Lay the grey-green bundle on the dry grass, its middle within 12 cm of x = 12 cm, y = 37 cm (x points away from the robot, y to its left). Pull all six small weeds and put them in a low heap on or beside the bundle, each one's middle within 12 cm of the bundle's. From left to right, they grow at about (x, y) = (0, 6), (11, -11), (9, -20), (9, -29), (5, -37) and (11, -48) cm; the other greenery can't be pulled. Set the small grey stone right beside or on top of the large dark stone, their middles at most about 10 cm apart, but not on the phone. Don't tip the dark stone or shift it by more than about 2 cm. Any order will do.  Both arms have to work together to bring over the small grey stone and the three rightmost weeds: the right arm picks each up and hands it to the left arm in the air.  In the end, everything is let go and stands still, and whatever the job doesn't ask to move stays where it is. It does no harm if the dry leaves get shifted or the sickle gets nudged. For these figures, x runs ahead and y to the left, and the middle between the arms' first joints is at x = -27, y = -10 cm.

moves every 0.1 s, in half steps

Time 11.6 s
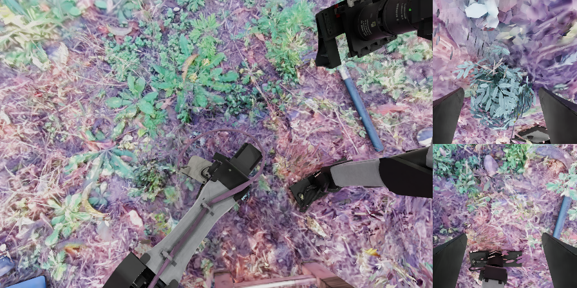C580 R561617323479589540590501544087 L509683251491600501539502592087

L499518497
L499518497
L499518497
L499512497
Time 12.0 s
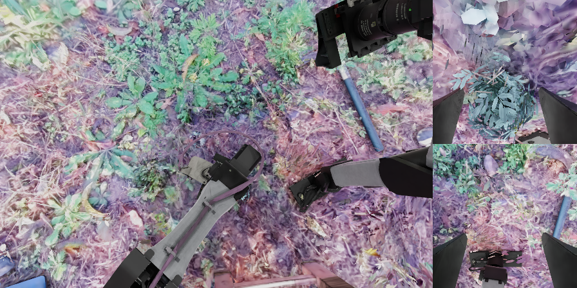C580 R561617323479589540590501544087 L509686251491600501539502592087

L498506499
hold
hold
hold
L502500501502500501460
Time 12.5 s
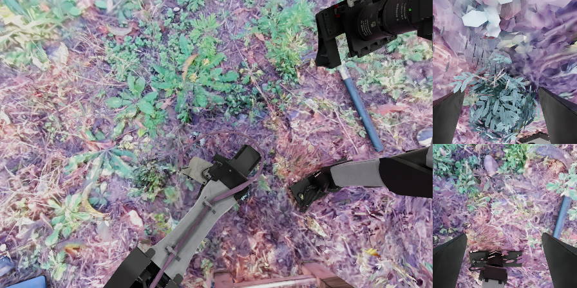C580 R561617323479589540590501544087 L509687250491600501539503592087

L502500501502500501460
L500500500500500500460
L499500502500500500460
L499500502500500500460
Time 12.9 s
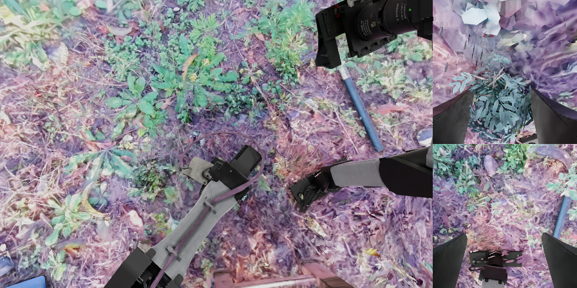C580 R561617323479589540590501544087 L509687250491600501539503592065

L499500502500500500460
L499474502
L499450502
L494406506
L498368517508500493490
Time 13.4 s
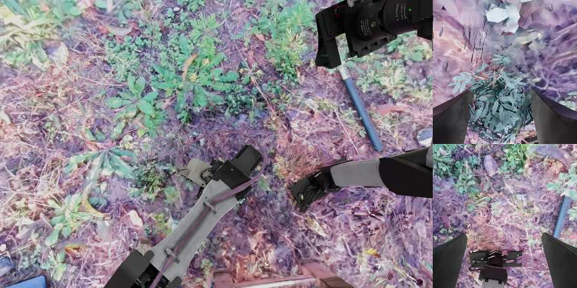C580 R561617323479589540590501544087 L507684248486599496539509592065

L481368524513500489490
L461382527517500486490
L433412523513500489490
L423434517511502492490
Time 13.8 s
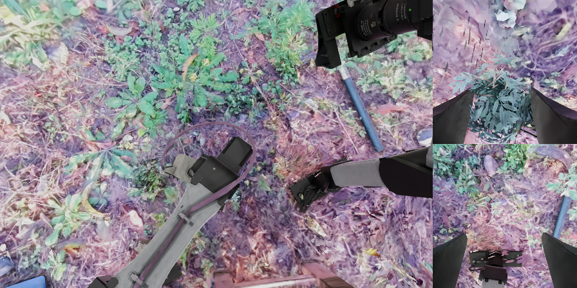C580 R561617323479589540590501544087 L500668251490599500537504593065

L414452504506504497490
L411462497505506498490
L408468498504506500490
L406470497505506498490
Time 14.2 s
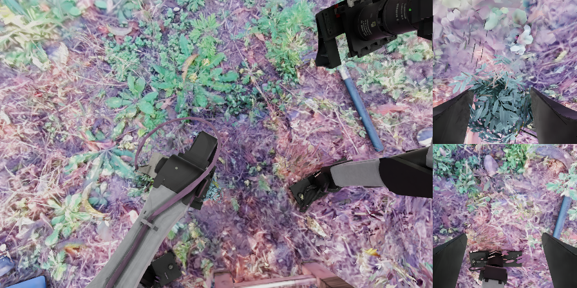C580 R561617323479589540590501544087 L486665251491600499535504594065

L407474500505506498490
L408476498507506499490
L410478499506508501490
L410480499507508499490
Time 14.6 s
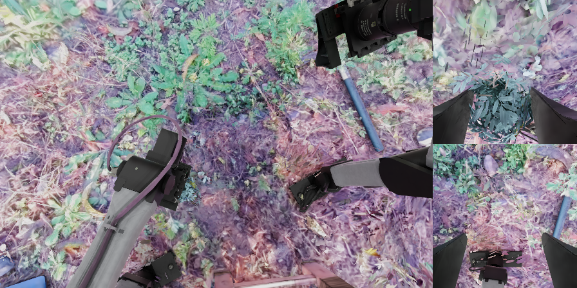C580 R561617323479589540590501544087 L472665251491600498533505594065

L409480501507508499490
L408480498506508501490
L410480499508508502490
L409482501508508502490
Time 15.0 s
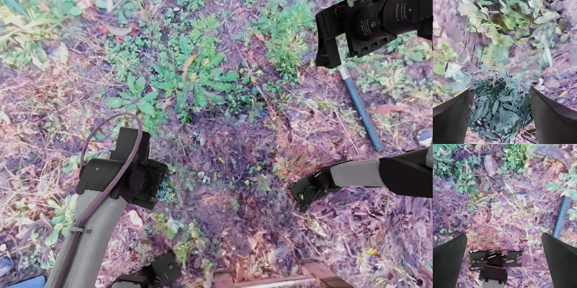C580 R561617323479589540590501544087 L457665251492600497532505595065

L436482500508508502490
L436482497508510502490
L428482498508508502490
L412480498508506502490
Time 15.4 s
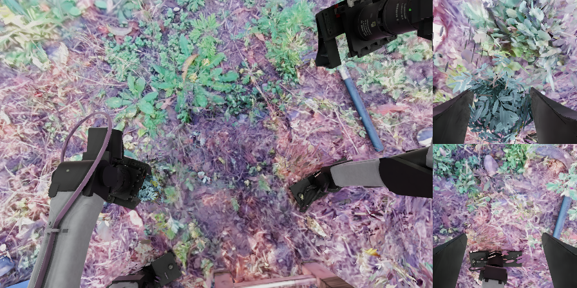C580 R561617323479589540590501544087 L446665251492600498531505595065

L411480497508506502490
L411482500508508502490
L410482502508508502490
L410480506508508502490
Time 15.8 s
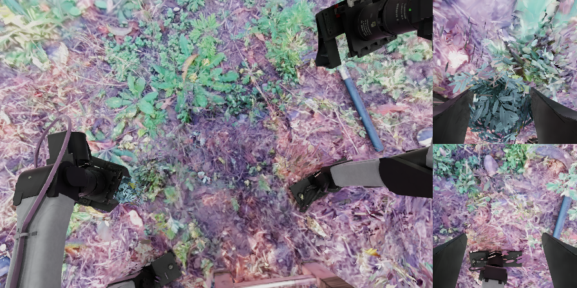C580 R561617323479589540590501544087 L432665250492600498530505595064

L410480511508508502490
L408482514508508502490
L407482513508508502490
L436482513508510502490
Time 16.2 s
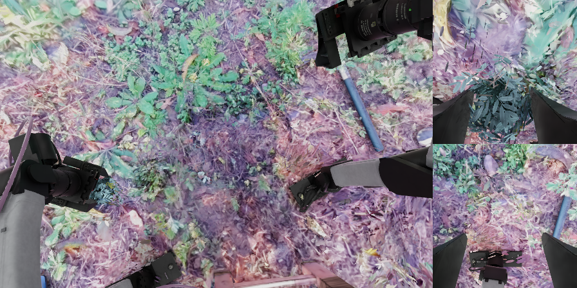C580 R561617323479589540590501544087 L418665250493600498529505596064

L436480513508510502490
L428480516508508502490
L409480513507504504490
L407482509507504504490
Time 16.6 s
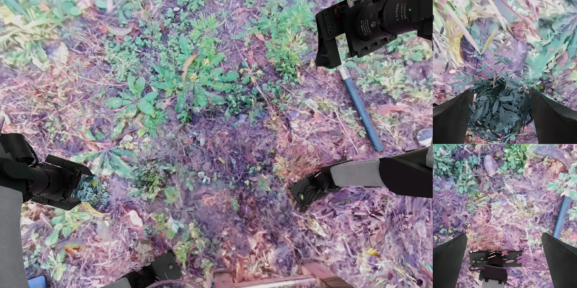C580 R561617323479589540590501544087 L406665251493600499529503596064

L408482507505506503490
L406484506505506503490
L406490506505506503490
L410494504505506503490
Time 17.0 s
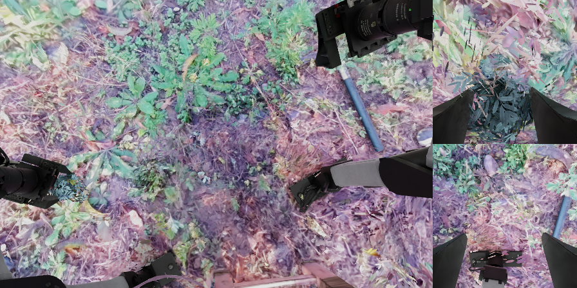C580 R561617323479589540590501544087 L393665252492600500528502596064

L414504504505506503490
L417512503504508502490
L431530502504508500490
L441546505505506503490
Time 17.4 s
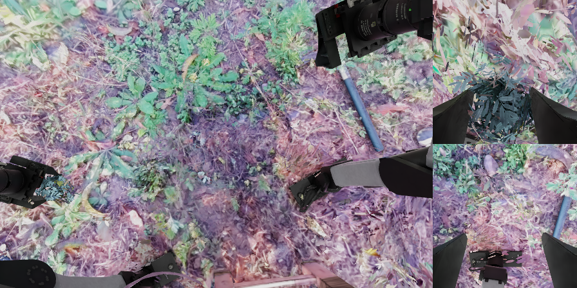C580 R561617323479589540590501544087 L380672252492600499528503596064

L461550504505506503490
L482550499
L498548492
L499532493
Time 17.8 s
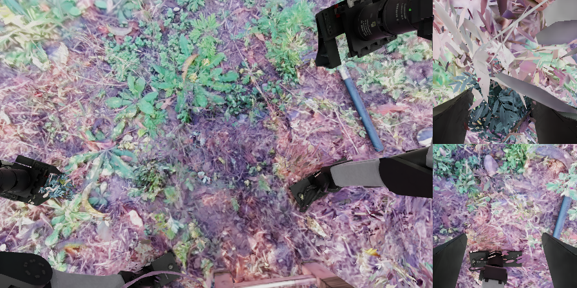C580 R561617323479589540590501544087 L376680253490600501529502596064

L499524493
L496522495
L496522495
L497522494
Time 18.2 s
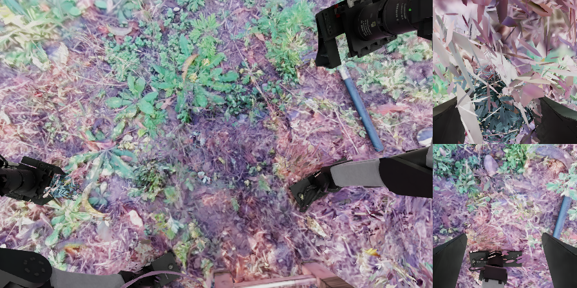C580 R561617323479589540590501544087 L377685253491600501530502595064

L497518494
L497516494
L497516494
L497518494
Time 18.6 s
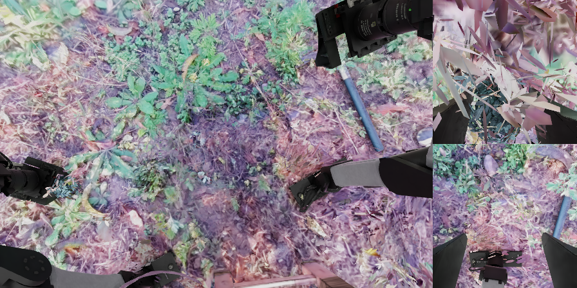C580 R561617323479589540590501544087 L377687252490600501530502595064

L497512494
L497506494
L496500495
L495500497
L495500497
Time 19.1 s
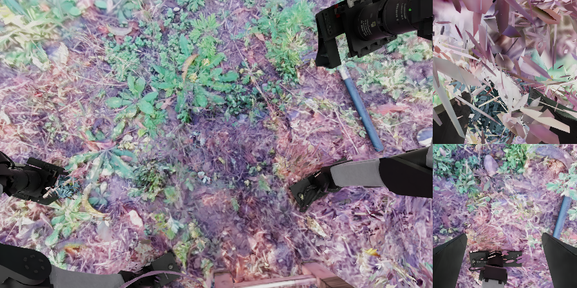C580 R561617323479589540590501544087 L377689252491600501530502595064

L496500495
hold
hold
hold
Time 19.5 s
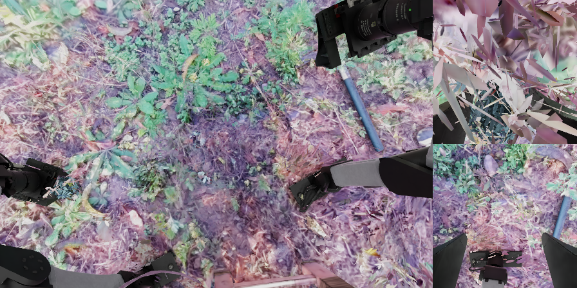C580 R561617323479589540590501544087 L376689252491600501531502595064

hold
L500498500500500500524
L500498500500500500524
L499498502500500500520
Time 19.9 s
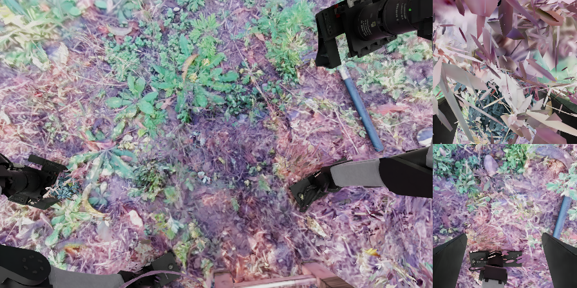C580 R561617323479589540590501544087 L376689252491600501531501595086

hold
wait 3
L499476502
L499452502
L501412507
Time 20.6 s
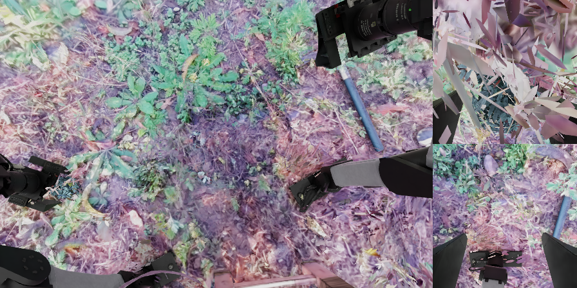C580 R561617323479589540590501544087 L378688250494600498531503595086

L500380516508500506500
L517382523510500510500
L537392529513500514500
L557414529513500514500
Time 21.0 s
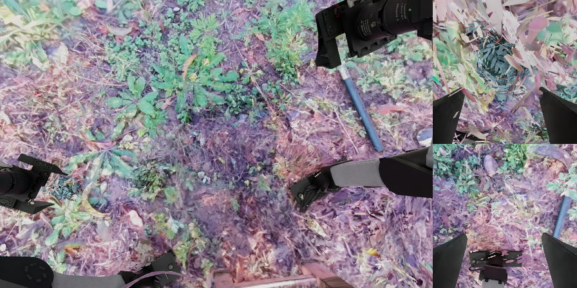C580 R561617323479589540590501544087 L381675250495600498531504595086

L571434529511502513500
L582452517507502508500
L586464510503502506500
L587472508503500506500
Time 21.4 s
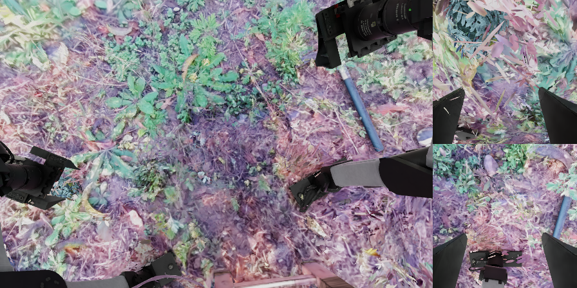C580 R561617323479589540590501544087 L393668254493600501536501593086

L585472507505500507500
L582474508506500510500
L578476510506500510500
L578478510506500510500
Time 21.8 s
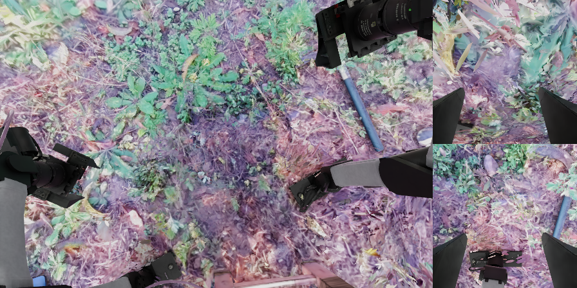C580 R561617323479589540590501544087 L409667255493600502540502592086

L577480509506500510500
L577480509505500512500
L577480509508500511500
L577480509508498511500
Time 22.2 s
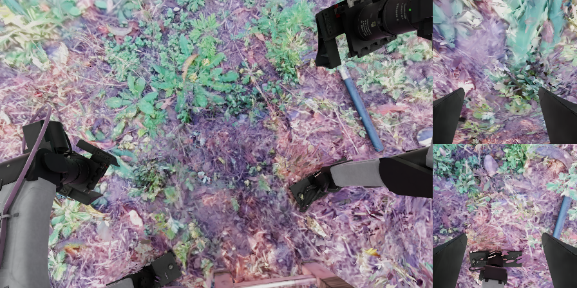C580 R561617323479589540590501544087 L422666256491600502544502590086

L575480508508498511500
L575484508508498511500
L574488506506496510500
L572496505507496508500
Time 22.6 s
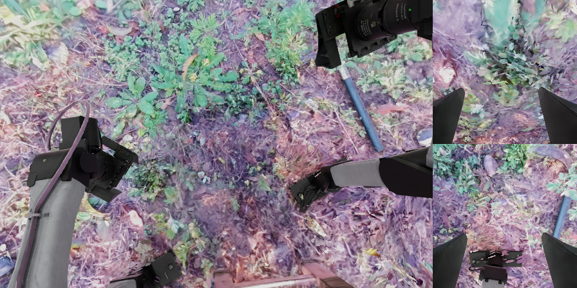C580 R561617323479589540590501544087 L437666258489599503548503588086

L571502507507496508500
L564520507507494508500
L554534509508492506500
L530548503503492506500
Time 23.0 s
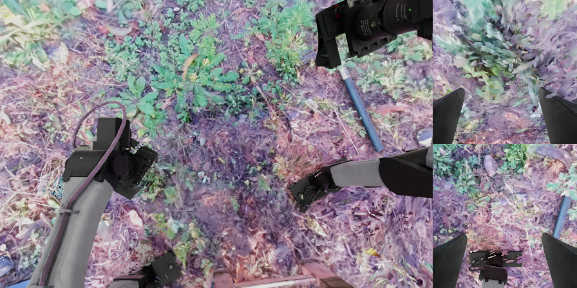C580 R561617323479589540590501544087 L447669260487599506549501587086

L510554499502492505500
L499554497499494506500
L498536492497496505500
L498528495497496505500
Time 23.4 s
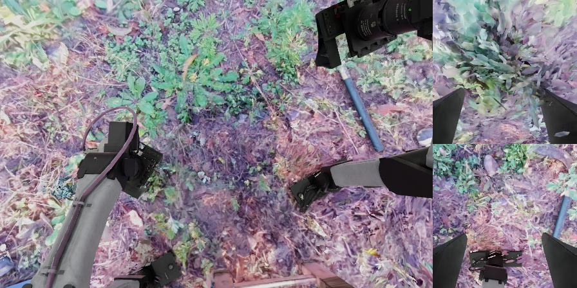C580 R561617323479589540590501544087 L449677260487599506548501588086

L496526498500496504500
L496528498500496504500
L497526494499498506500
L496524495499498506500
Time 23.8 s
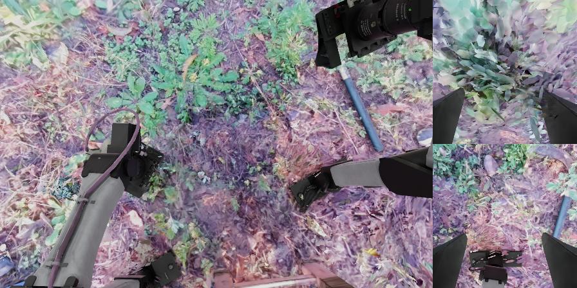C580 R561617323479589540590501544087 L449681261487599507547500588086

L496522495499498506500
L496524495499498506500
L496522495
L496516495
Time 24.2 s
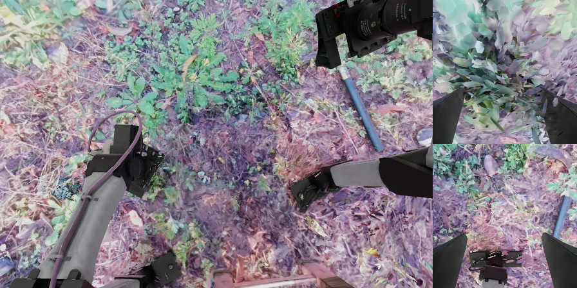C580 R561617323479589540590501544087 L448684261487599506547501588086

L496508495
L496506495
L496504498
L496504498
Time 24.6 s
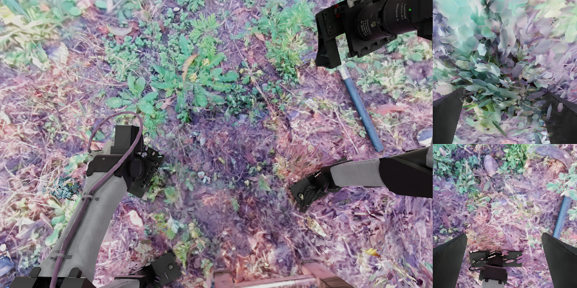C580 R561617323479589540590501544087 L448685260485599506547502588086

hold
hold
hold
hold
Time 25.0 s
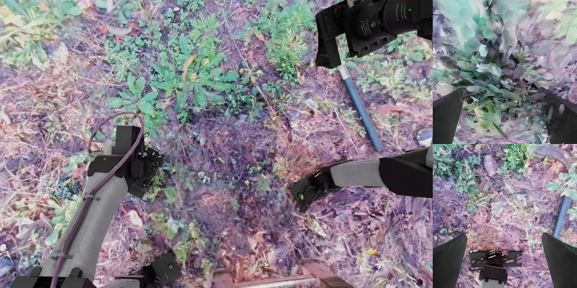C580 R561617323479589540590501544087 L448685260484599506546502589086

hold
hold
L502500501501500498460
L503500499501500498460
L503498499499500497460
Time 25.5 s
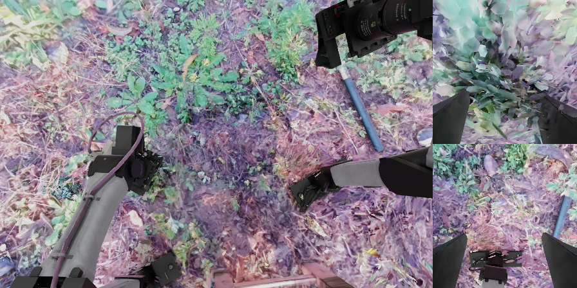C580 R561617323479590540590501544087 L448685260484599506546502589072

L501498498498500499460
L503498499498500499460
L501488498
L502478501
L503438504
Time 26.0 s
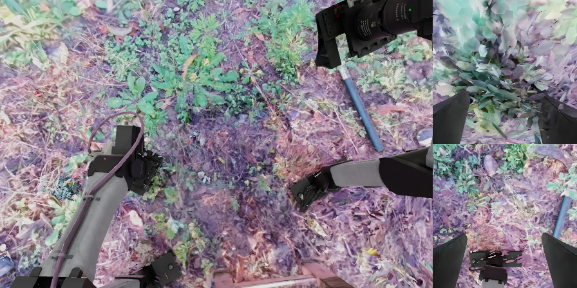C580 R561617323479590540590501544087 L448684260484599505546503589072

L502400505
L483392502507500499490
L465390515519500499490
L445410500519512499490
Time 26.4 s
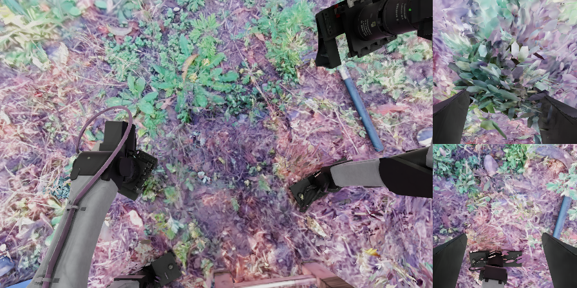C580 R561617323479590540590501544087 L447673257484599500546507589072

L430432492514524499490
L429452484512540499490
L433462477510550499490
L437472469507558499490
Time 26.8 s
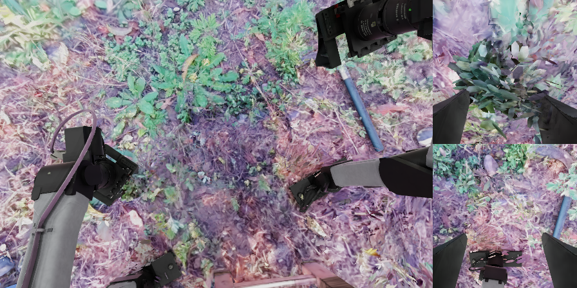C580 R561617323479590540590501544087 L434666254485599507557503582072

L439478470507562499490
L439482470507564499490
L439484470507564499490
L439484470509566500490
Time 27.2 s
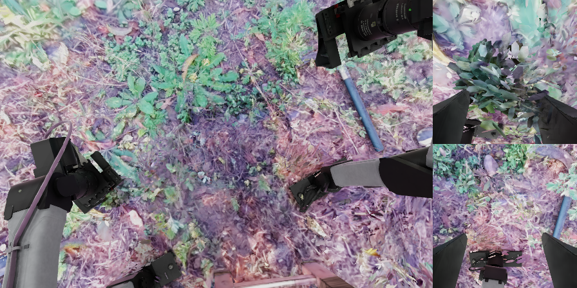C580 R561617323479590540590501544087 L425665249489599511574501567072

L438484471509566500490
L439484474511566501490
L441484475511566501490
L441484475511568501490
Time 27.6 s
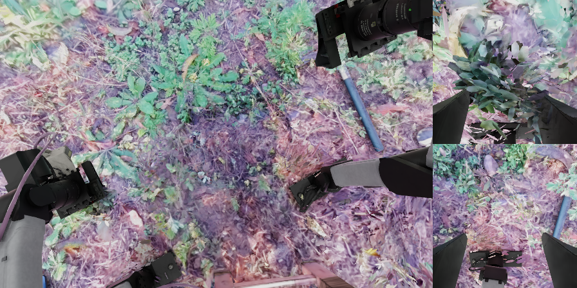C580 R561617323479590540590501544087 L413665243494599515591499542072

L441484475512566502490
L439484474512566502490
L438484476512566502490
L437486478512568502490
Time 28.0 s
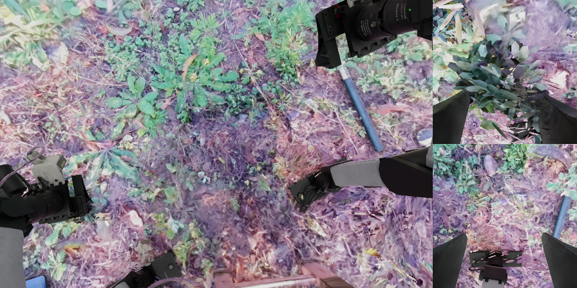C580 R561617323479590540590501544087 L404665237499598518599498516072

L433486482512568502490
L428490486512568502490
L423494488514566503490
L423504491514558503490
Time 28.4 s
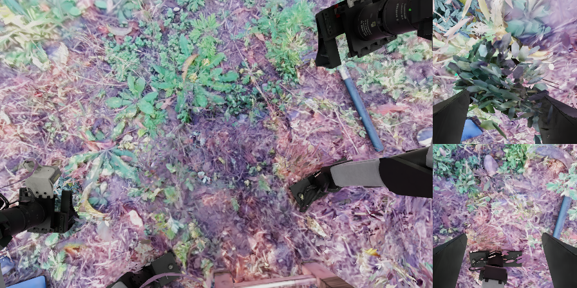C580 R561617323479590540590501544087 L393667231506598519599496488072

L422512492514550503490
L435528499513536505490
L444542504513524505490
L464550512512516504490
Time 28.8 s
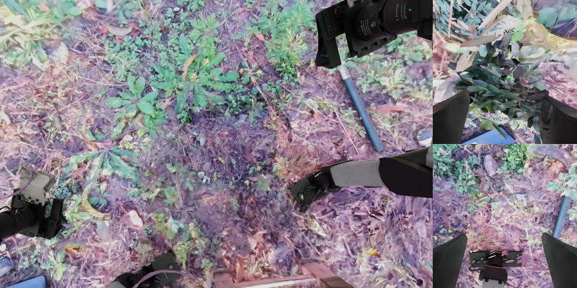C580 R561617323479590540590501544087 L383672230507598521597499474072

L487556507506510497490
L502550505506508494490
L502530505505506496490
L501522507506504497490
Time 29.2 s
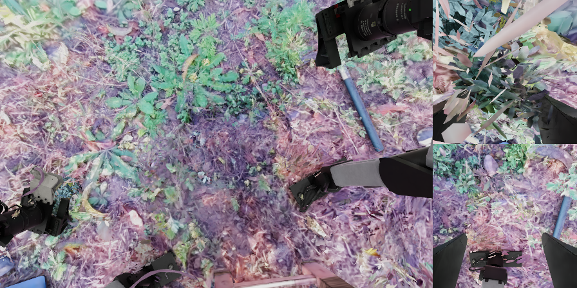C580 R561617323479590540590501544087 L382681230508598521596499471072

L500522509506502497490
L501526507506502497490
L503524506505502496490
L503520506505502496490
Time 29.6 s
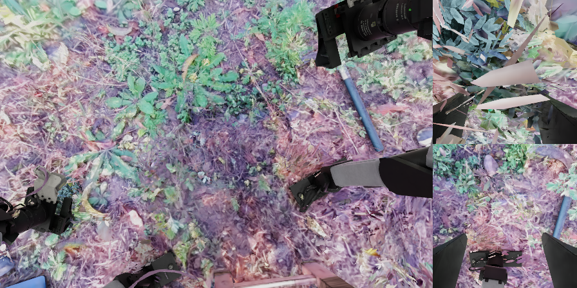C580 R561617323479590540590501544087 L381685231508597521596499471072

L502518508506502497490
L502518508506502497490
L503516506505502496490
L505512507505502496490
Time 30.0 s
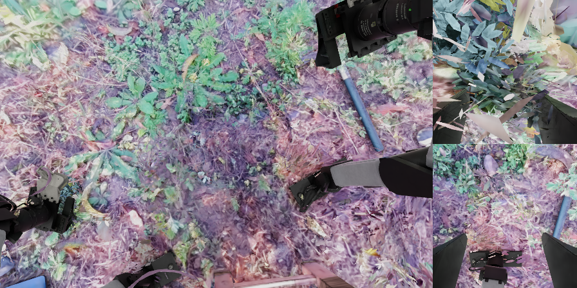C580 R561617323479590540590501544087 L381687231508597521596499471072

L503506506506502497490
L503502506506502497490
L503502506506502497490
L502502508506502497490
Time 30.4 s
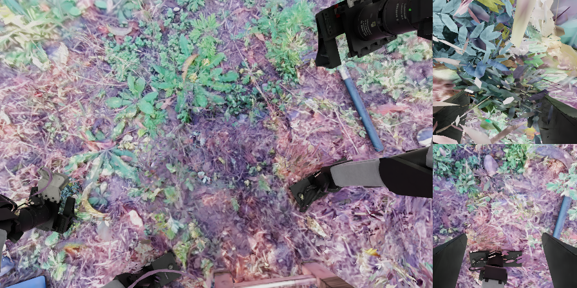C580 R561617323479590540590501544087 L381688231508597521596499471072

L502502508506502497490
L502500508505502498490
L502500505
hold
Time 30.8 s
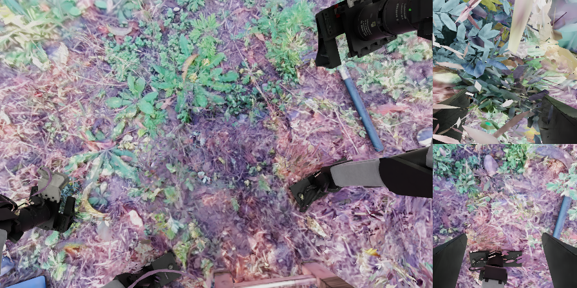C580 R561617323479590540590501544087 L382688232509597523595498470071

hold
hold
hold
hold
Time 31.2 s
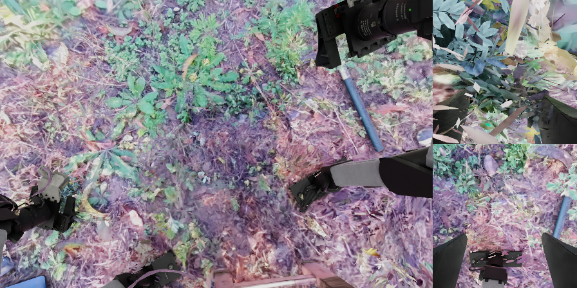C580 R561617323479590540590501544087 L382688232509597524595498470071

L499500497498500499515
L499500497498500499515
L498500499500500500512
hold
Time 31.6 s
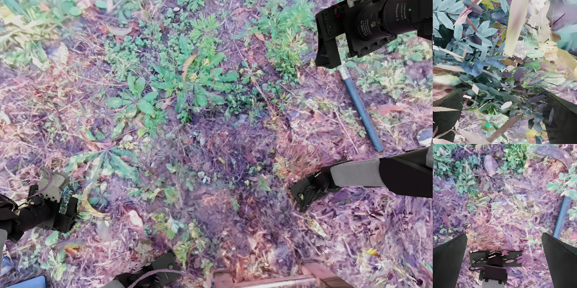C580 R561617323479590540590501544087 L382688232509597524595498470085

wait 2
L498474499
L498448499
L499408511
L495372527506500510500
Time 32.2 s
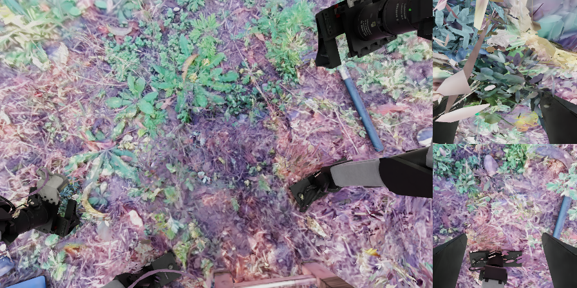C580 R561617323479590540590501544087 L385683230515597519595491470085

L509376546510498515500
L525400559511496517500
L549432561509492512500
L559448559508486506500
